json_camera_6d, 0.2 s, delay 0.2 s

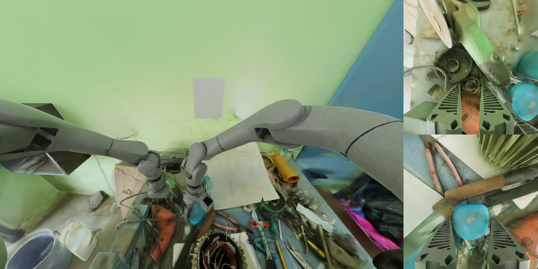R -34 404 649, -2 83 55, -70 38 -60, 111. L -208 384 683, 0 82 57, 100 -2 3, 58. Base. Camera 703, -1 -86 -51
{"right": {"position": [-0.034, 0.404, 0.649], "rotation": [0.713, 0.402, -0.575, -0.701, 0.380, -0.604], "gripper": 0.111}, "left": {"position": [-0.208, 0.384, 0.683], "rotation": [-0.040, -0.570, 0.820, 0.999, -0.024, 0.032], "gripper": 0.058}, "base": [0.000, 0.000, 0.000]}

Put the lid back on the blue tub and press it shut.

{"right": {"position": [-0.036, 0.404, 0.650], "rotation": [0.713, 0.404, -0.573, -0.701, 0.382, -0.602], "gripper": 0.075}, "left": {"position": [-0.208, 0.386, 0.683], "rotation": [-0.042, -0.568, 0.822, 0.999, -0.027, 0.032], "gripper": 0.033}, "base": [0.000, 0.000, 0.000]}
